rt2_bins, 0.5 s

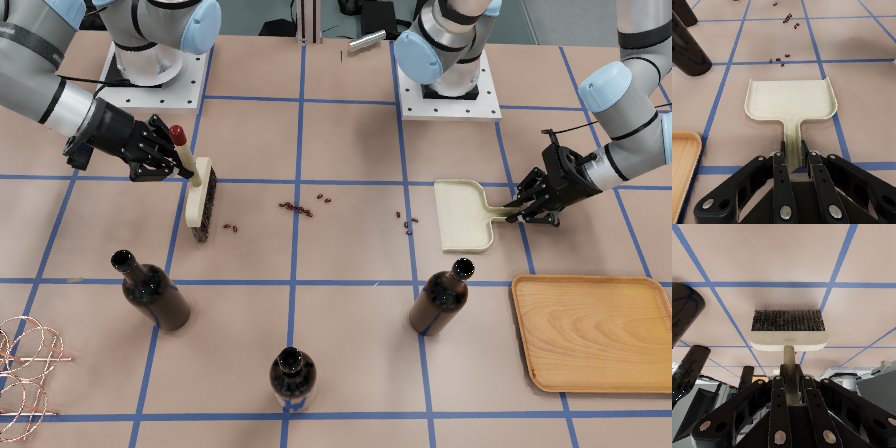R 396 -193 156, 2 70 -71, -100 1 -1, 20. L 397 458 20, 0 -55 -83, -100 1 0, 27. Camera 872 47 801, -49 4 -87, 1 100 4

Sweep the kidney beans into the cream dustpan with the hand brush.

0 128 130 126 128 128 128 255 128 128 128 128 128 128 255
